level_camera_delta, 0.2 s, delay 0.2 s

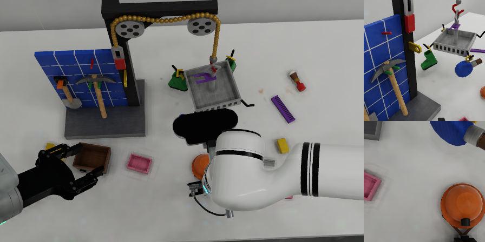R 55 779 191, -3 99 14, 99 0 15, 9. L -163 652 206, 59 59 56, 69 -1 -72, 49. Camera 794, 0 92 40, 100 0 0

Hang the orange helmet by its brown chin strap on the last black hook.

R501464500500501500491 L500500500500500500499
